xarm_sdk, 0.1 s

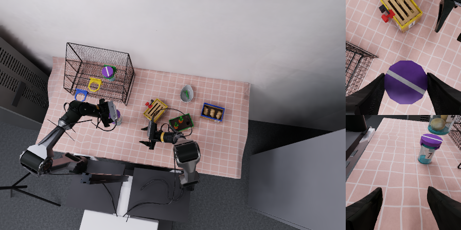R 196 -18 81, 2 88 -48, 100 2 8, 64. L 264 132 194, 20 -35 -91, -92 -39 -5, 59. Camera -6 -209 1212, 29 4 -96, 14 -99 1
right.set_servo_cartesian([196.0, -17.9, 81.2, 170.2, -60.8, 99.9])
right.set_gripper_position(545)
left.set_servo_cartesian([264.0, 131.6, 193.8, -176.8, -23.7, -68.2])
left.set_gripper_position(500)

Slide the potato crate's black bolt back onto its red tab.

right.set_gripper_position(549)
left.set_servo_cartesian([289.6, 165.1, 222.4, -176.6, -25.9, -54.3])
left.set_gripper_position(148)
